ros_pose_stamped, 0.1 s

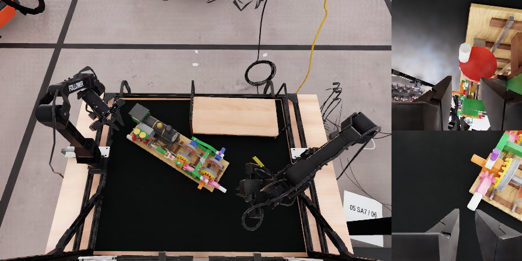R -144 -140 167, 4 64 -77, 100 -1 5, 14. L 145 355 107, -47 -58 -67, 84 -52 -14, 25. Camera -297 6 1043, 41 1 -91, 1 -100 -1
right_pose: {position: {x: -0.1438, y: -0.1405, z: 0.1668}, orientation: {x: -0.660, y: -0.669, z: -0.260, w: 0.224}}
right_gripper: {position: 0.0140}
left_pose: {position: {x: 0.1446, y: 0.3549, z: 0.1067}, orientation: {x: 0.783, y: 0.470, z: -0.382, w: 0.141}}
left_gripper: {position: 0.0245}

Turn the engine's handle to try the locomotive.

right_pose: {position: {x: -0.1440, y: -0.1403, z: 0.1669}, orientation: {x: -0.660, y: -0.669, z: -0.260, w: 0.224}}
right_gripper: {position: 0.0139}
left_pose: {position: {x: 0.1443, y: 0.3542, z: 0.1016}, orientation: {x: 0.782, y: 0.470, z: -0.385, w: 0.141}}
left_gripper: {position: 0.0246}
